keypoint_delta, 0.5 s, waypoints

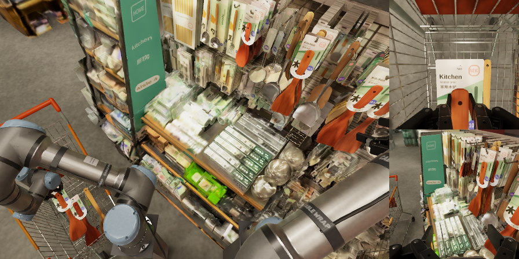R 445 468 315, -44 53 72, 86 1 51, 88. L -771 1269 383, 5 100 -5, 74 0 68, 29. Camera 1884, 1 84 55, 100 -1 0

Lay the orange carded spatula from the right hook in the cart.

R500500500 L526650490482500476525500516
